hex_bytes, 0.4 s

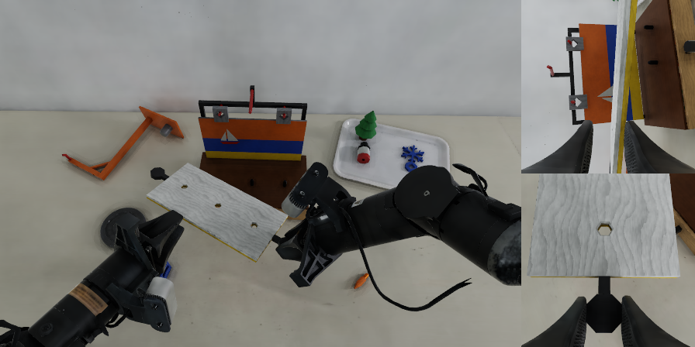R 44 462 198, -60 79 13, 49 24 84, 24. L -130 437 215, 50 23 84, -12 97 -20, 23. Camera 628, 0 81 58, 100 0 0

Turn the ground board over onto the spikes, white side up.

82DA7686C8297CF622FFF6CE7AC74586B6FE576C2D
